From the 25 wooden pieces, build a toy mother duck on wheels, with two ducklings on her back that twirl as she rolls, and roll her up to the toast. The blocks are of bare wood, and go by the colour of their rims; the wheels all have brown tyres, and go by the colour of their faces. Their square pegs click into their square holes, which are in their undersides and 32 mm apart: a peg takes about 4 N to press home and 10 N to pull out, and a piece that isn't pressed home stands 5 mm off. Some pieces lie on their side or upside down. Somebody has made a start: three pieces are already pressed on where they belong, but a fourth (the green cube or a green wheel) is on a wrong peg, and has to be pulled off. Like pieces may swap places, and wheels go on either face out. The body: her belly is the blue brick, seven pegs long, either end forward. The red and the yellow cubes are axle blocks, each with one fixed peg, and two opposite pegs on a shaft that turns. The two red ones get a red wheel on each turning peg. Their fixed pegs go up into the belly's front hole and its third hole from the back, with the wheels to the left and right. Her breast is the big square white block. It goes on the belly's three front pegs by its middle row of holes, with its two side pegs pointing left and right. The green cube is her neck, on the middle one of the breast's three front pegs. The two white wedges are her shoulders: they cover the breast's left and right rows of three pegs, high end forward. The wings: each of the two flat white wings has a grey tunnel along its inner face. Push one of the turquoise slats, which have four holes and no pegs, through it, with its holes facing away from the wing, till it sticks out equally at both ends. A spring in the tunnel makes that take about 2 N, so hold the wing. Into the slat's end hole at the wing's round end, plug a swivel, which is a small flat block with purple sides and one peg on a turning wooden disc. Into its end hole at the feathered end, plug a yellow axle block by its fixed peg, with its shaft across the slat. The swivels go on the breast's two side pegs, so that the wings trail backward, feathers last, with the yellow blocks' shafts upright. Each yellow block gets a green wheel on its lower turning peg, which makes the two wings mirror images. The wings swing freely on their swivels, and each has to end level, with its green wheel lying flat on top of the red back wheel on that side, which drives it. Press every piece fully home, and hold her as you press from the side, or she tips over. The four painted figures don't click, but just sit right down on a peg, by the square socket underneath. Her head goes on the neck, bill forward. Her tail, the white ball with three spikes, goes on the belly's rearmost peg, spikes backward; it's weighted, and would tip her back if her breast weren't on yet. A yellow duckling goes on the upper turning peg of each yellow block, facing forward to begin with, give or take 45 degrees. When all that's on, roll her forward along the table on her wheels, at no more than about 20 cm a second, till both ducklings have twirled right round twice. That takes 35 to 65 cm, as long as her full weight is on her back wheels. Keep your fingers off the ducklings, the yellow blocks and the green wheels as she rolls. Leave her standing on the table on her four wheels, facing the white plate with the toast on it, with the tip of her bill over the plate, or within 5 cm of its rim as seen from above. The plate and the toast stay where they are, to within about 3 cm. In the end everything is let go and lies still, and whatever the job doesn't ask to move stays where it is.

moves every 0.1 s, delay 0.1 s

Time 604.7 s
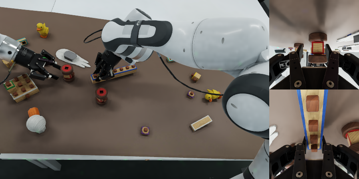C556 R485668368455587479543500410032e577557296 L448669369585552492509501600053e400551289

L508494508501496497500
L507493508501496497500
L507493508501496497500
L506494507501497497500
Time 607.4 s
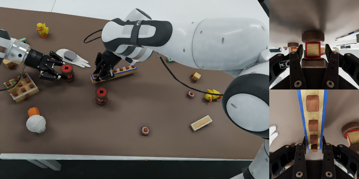C556 R485668368455587479543500410032e577557296 L456671372587549496505499600053e402552291

L500503497
L500502497
L500502497
L500501498
L500501499500499501460
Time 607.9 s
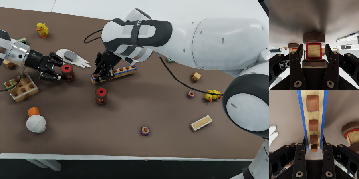C556 R485668368455587479543500410032e577557296 L456672371587549496505499600053e402552291

L500500500500500501460
L501499500500500500460
L500499500500500500462
L500498499500500500468
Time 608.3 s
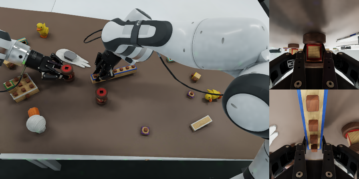C556 R485668368455587479543500410032e577557296 L456672371587550496505499600032e402552291

L500498499500500500468
L500498499500500500468
L500498499
L500498499
L500498499
L500498499
L500498499
L500498499
L500498499
L500498499
L500498499
L500498499
L500498499
L499498500
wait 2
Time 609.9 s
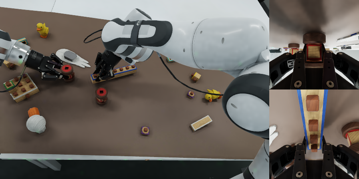C556 R485668368455587479543500410032e577557296 L456672371587550496505499600032e402552291

hold
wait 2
R500496502502495503490
R501491505505491505490
R502481511511481511490
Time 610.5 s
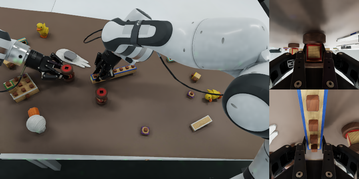C556 R485668368454586479547503412032e578557296 L456671371587550496505499600032e402552291

R504472516516472516490
R506464520520466521490
R508458522523462523490
R508456522526462524490 L500497500
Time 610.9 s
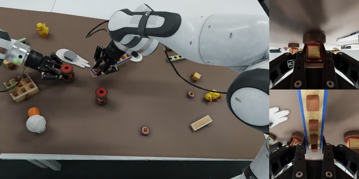C556 R486660374444580477569529434032e582557298 L456671371587550496505499600032e402552290

R507455521528462524490 L500493500
R506456519530463524490 L504484503502501497490
R505457518531464524490 L508475507503502494490
R504460518531467524490 L521464519508505484490
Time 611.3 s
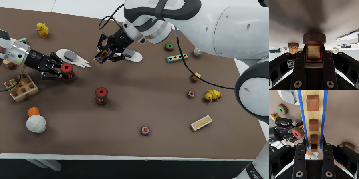C556 R488646382433571476575563478032e587557301 L457669371587549496505498600032e402551290

R504462518531469524490 L530457531512507475490
R503471514525475519490 L539456543517508468490
R501479511519481514490 L543461552519508463490
R498490506511489508490 L544470551518507465490
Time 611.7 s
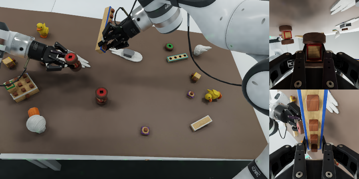C556 R490635387426562475559578519032e591557302 L467652379597525496509481598032e401554294

R496497503505494504490 L542476547517506467490
R495502500501497502490 L535483535512505476490
R496503499 L528485523508503484490
R498503499 L519488514505502490490
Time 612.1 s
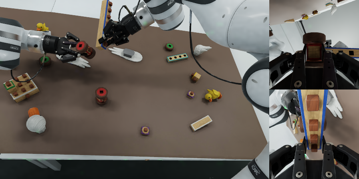C556 R489634388425561474555579525032e591558303 L479646389600500493507467594032e400563305

R499503499 L513489508503501494490
R499502500 L507492505502501496490
L504496504502500497490
L502497504501500497490
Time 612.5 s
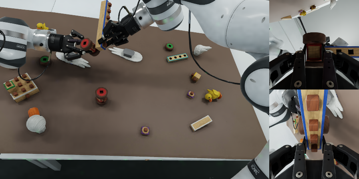C556 R489635388425560473555580525032e591558304 L481644389600498492506465594032e400565307

L502498504501500497490
L502498504501500497490
L502498504501500497490
L502499503
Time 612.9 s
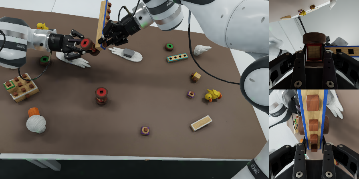C556 R489635388425560473555580525032e591559304 L482643390600497493506465593032e400565307

L501500503
L500501503
L500502503
L500502502
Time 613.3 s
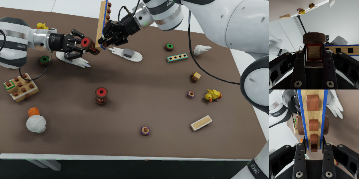C556 R489635388425560473555580525032e591559304 L482643390600495493505464593032e400565307

hold
hold
hold
hold
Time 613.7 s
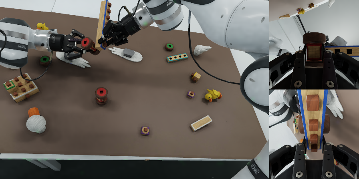C556 R489635388425560473555580525032e591559304 L482643391600495492505464593032e400566308

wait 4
L501499498
L502498497499499501490
L503498496498498501490
L503498495497497501490
L503498495497497501490
L501499495497498502490
L501500495498498502490
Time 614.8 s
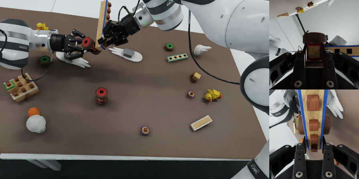C556 R489635388425560473555580525032e591559304 L483643391600493493504465594032e400566308

L500500496498498502490
L500500496498498502490
L500500497499499502490
L500500498
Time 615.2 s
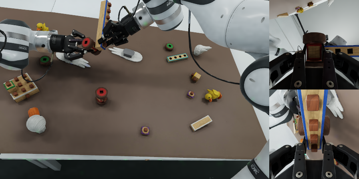C556 R489635388425560473555580525032e591559304 L483643390600494495503466594032e400565307

hold
hold
hold
hold
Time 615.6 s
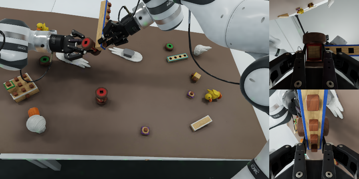C556 R489635388425560473555580525032e591559304 L483643389600495495503466594032e400564306

hold
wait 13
L501500502
hold
hold
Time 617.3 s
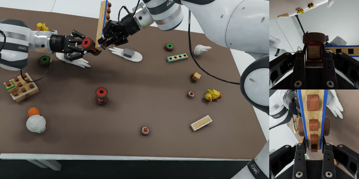C556 R489635388425560473555580525032e591559304 L483643390600495495503466594032e400564307

hold
hold
hold
L499500500
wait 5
L501499499499500500490
L502498499
L504497498
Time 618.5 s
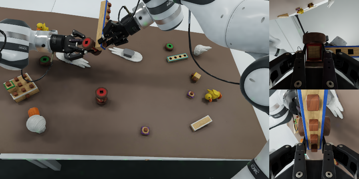C556 R489635388425560473555580525032e591559304 L483643390600495495503467594032e400565307

L505495497
L505495498
L504495498
L504495498
L504495498
L504495498
L504495498
L504495498
L504495498
L503496498
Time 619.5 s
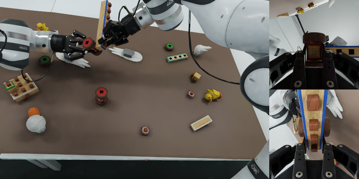C556 R489635388425560473555580525032e591559304 L485642389600494494504467594032e400564307

L500498499
L498499499
L498499499
hold
hold
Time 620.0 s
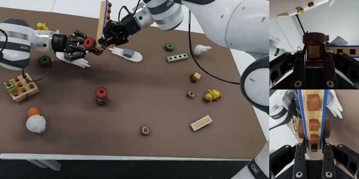C556 R489635388425560473555580525032e591559304 L485642389600495494503467594032e401564306

hold
hold
hold
L502498499
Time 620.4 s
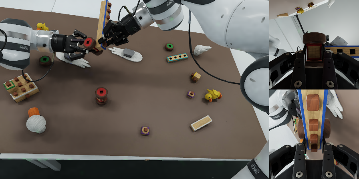C556 R489635388425560473555580525032e591559304 L485642389600495495503467594032e401564306

L506496499
R497502500 L509494497
R494504501500501500490 L512491496500501499490
R493505501 L513490495
R491506502 L514490495501502498490
R489507503 L515489495501502498490
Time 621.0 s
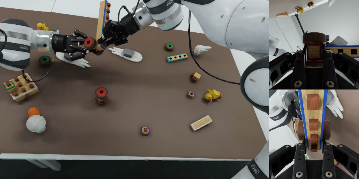C556 R489634388425560473555580525032e591558304 L485641389600495495503467594032e401563305

R487509504501501501490 L517487494501503497490
R486510504 L519486494501503497490
R486510504 L519486493503506498490
R486510504 L519486493504509499490
R486510504 L519486493503506498490
R486510504 L519486493501503497490
R486510504 L519486494499500496490
R486510504 L519486494497497495490
R486510504 L519486494499501496490
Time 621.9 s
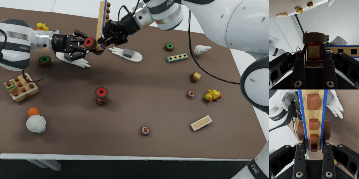C556 R489634388425560474555580525032e591558304 L486641389600494497501469595032e401563305

R486510503 L518486493502505498490
R485510503 L518486494504506499490
R485510503 L518486494504506499490
R485510503 L518486494504506499490
R485510503 L518486494504506499490
R485510503 L518486494504506499490
R485510503 L518486494504506499490
R485510503 L518486494504506499490
R485510503 L518486494504506499490
R485510503 L518486494504506499490
R485510503 L518486494504506499490
R485510503 L518486494504506499490
R485510503 L518486494504506499490
R485510503 L518486494504506499490
R488508502 L514489495503505499490
R491507502 L512491496502504499490
R493505501 L509493496502503500490
R493505501 L509493496502503500490
R495504501 L507495497
R497503500 L504496498501502500490
R498502500500500500490 L502498499500501500490
R500500500 L500500500500500500490
R500500500500500500519
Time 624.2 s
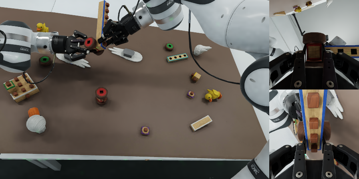C556 R489634388425560474555580525032e591558304 L486641389600493499499469595032e401562304

R500500500500500500519
R500500500500500500519
R501500500500500500513
R502500501
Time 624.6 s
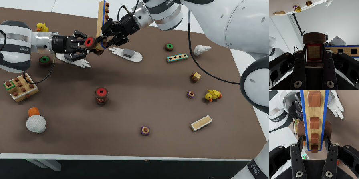C556 R488634387425560473555580525051e591558304 L486641389600493499499470595032e401562304

R503500502
R503500502
R503500502
R503500502
R502500502
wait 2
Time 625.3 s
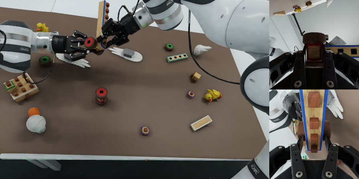C556 R489634388425560474555580525051e591559304 L486641389600493499499470595032e401562304

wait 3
R500498506 L500502495
R500496512499499500500 L500504491
R500492523498498499500 L499506485
R499490531498497499500 L499506481
R496492535497497500500 L498505479
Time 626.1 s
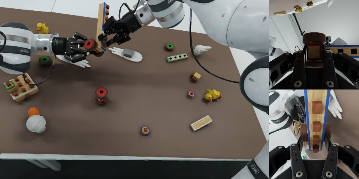C556 R490631391426562473556579525051e591560305 L486643386600493499499471596032e401562304

R493498530498498501500 L498502483
R492503526498498501500 L498500483
R492505520 L498500484
R492503517 L498500485
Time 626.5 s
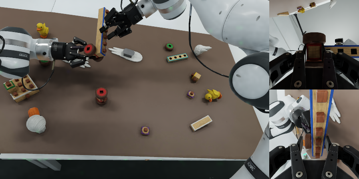C556 R490630397426561471556579524051e591565310 L486645382600494498500471596032e401561303

R492502515 L498499486
R493502513499498500500 L499499487
R493503510 L499497491
R492504508 L499497491
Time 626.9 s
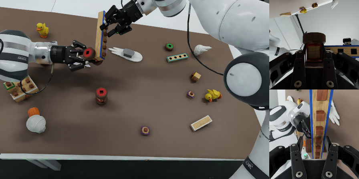C556 R490629400426560470556580523051e590568313 L486646378600494498500471596032e401560302

R492505507 L499497491
R492506505 L499497491
R492506504 L499496494
R493506504 L499495496
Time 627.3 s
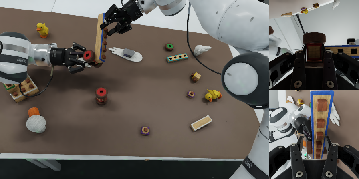C556 R490629400426560470556580523051e590569314 L486647376600494498500471596032e401559301

R493505504 L499494498
R495503504 L499494499
R497502503 L500493499
L501493499
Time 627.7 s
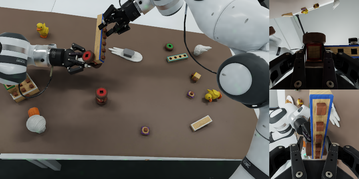C556 R488630401426560469555580524051e589571315 L485647376600494498500471596032e401559301

L500494499
R502498499 L500496499
R502498499 L499498499
R502499498
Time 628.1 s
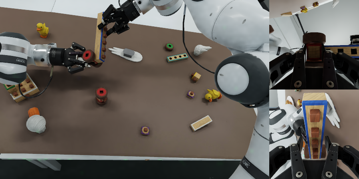C556 R488630402426560469555580524051e588572316 L486645375600493499499469595032e401558300

R502499498
R502499498
R502499498
R502499498
R502499498
R502499498
R502499498
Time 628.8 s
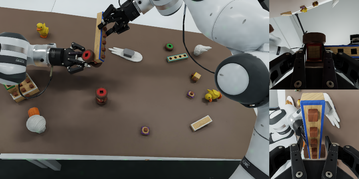C556 R488630402426560469555580524051e588572315 L485645375600493499499469595032e401558300

R502499498
R502499498
R501500498
R501500498
R501501498
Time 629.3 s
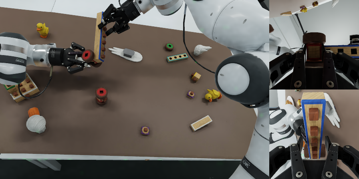C556 R488630402426560469555580524051e589572315 L485645375600493499499469595032e401558300

hold
hold
hold
hold
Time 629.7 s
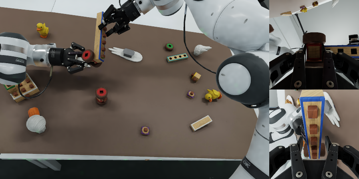C556 R489630401427561469556580524051e589571315 L485645375600493499499469595032e401558300

R497500501
R495500501501500501500
R494501501
R494501501
R494501501
R494501501
R494501501
R494501502
R495501502
R497502502
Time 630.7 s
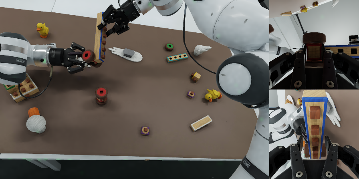C556 R488630401427560469555580524051e589571315 L485645375600493499499469595032e401558300

R498502502501500501460
R499502502501500501460
R499501501500499501460
R499500501500499501466
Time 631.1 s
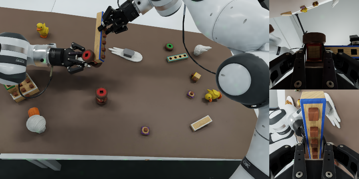C556 R487630401426561470556579524032e588571315 L485645375600493499499469595032e401558300

R499500500500499501468
R499500500500499501468
R499500500500499501468
hold
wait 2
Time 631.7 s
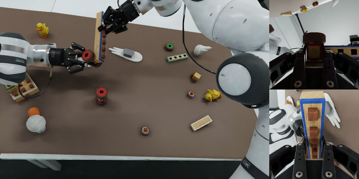C556 R487630401426561470555579525032e588571315 L485645375600493499499469595032e401558300

hold
hold
hold
hold
hold
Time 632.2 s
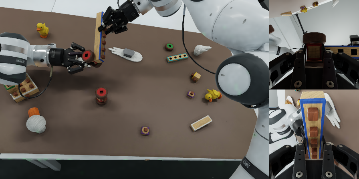C556 R487631401426560470555580525032e588571315 L485646375600493499499470595032e401558300

hold
hold
hold
hold
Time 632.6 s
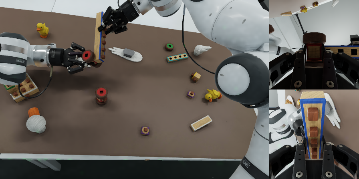C556 R487631401426560469555580525032e588572315 L485646375600493499499469595032e401558300

L501500500
L501501499
L501501499500500500516
L501501499500500500516
L501501499500500500516
L501501499500500501511
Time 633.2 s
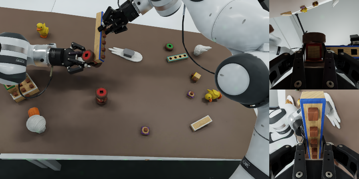C556 R487631401426560469554580525032e588572315 L485645375600493498499469595048e401558300

R501498501 L500502499
R501497502 L499503499
R502497502 L498503499
R502497502 L498503499
R502498502 L498503499
R502498501 L498503499
R501498501 L498503499
L498502499
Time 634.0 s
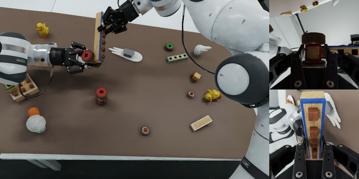C556 R487631401426560469554580525032e588572315 L486645375600493498499469595048e401558300

L499502499
hold
hold
hold
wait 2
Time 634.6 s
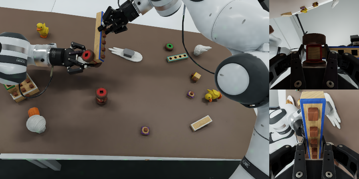C556 R487631401426560469554580525032e588572315 L485646376600494499499469595048e401558300

hold
L501499499
L501499499
L501499499
L501499499
L501499499
L497499499
L493499499
L482499499
L472499499
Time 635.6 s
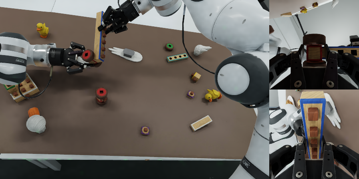C556 R487630402426560469555580525032e588572315 L484646376600494500499469595048e400558300

L458495498
R501504499 L448489497
R501505500 L435486496
R502505500 L426486495
